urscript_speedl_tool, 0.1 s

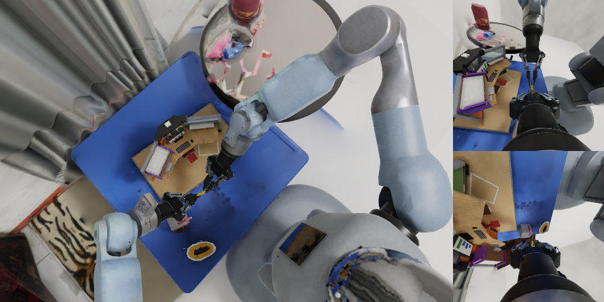R -59 1115 54, -43 67 -60, 64 -24 -73, 13. L -84 1111 32, 63 71 31, 64 -25 -73, 5. Camera 1304, 0 99 15, 100 0 0

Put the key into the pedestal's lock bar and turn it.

speedl(in_tool([0.001, -0.009, -0.025, 0.00, 0.00, 0.00]), a=5) # right
rq_move(205) # right
speedl(in_tool([0.004, 0.003, 0.002, 0.00, 0.00, 0.00]), a=5) # left
rq_move(255) # left
